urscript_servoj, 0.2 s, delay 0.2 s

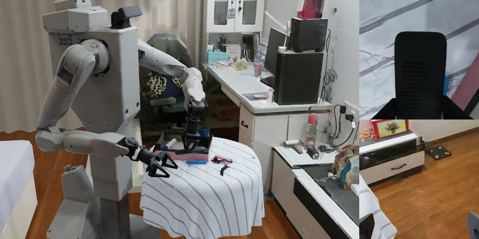R joints 32 -3 -3 126 -5 -25 0, 439 -254 118, 93 -2 -36, -2 -100 0, 89. L joints 55 39 -82 -108 -19 13 82, 421 18 100, -15 -11 -98, -58 82 -1, 43. Camera 964 -1594 876, -32 88 -34, 94 34 0
servoj([0.5534, -0.0542, -0.0574, 2.1919, -0.0810, -0.4410, -0.0063]) # right
rq_move(4) # right
servoj([0.9582, 0.6724, -1.4316, -1.8834, -0.3267, 0.2218, 1.4254]) # left
rq_move(134) # left

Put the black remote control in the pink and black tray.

servoj([0.8806, 0.9592, -1.3928, -2.0955, -0.2828, 0.3946, 1.3342]) # left
rq_move(255) # left
